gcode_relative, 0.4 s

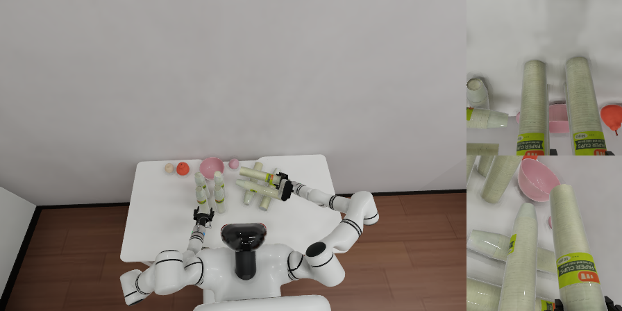R 472 -213 166, 62 38 -68, 78 -26 57, 50. L 314 172 194, 84 -10 -53, 14 99 4, 59. Camera -124 31 1406, 52 -1 -85, -5 -100 -2

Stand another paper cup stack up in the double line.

T1 G91 G1 X-8.2 Y-6.6 Z7.5 A-6.3 B-6.2 C13.9 S42.6
T2 G91 G1 X-12.1 Y-32.6 Z-20.9 A1.7 B4.9 C-7.9 S60.0
